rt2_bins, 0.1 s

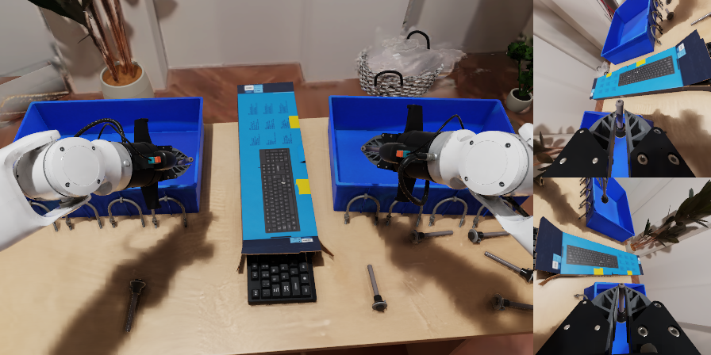R 581 -186 245, 64 50 -59, 71 -10 69, 8. L 593 146 201, 60 -51 -62, -77 -14 -62, 8. Camera 81 -5 796, 62 0 -78, 0 -100 0

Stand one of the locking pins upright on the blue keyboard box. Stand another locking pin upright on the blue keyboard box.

0 133 137 127 139 132 118 255 133 120 127 119 134 135 255
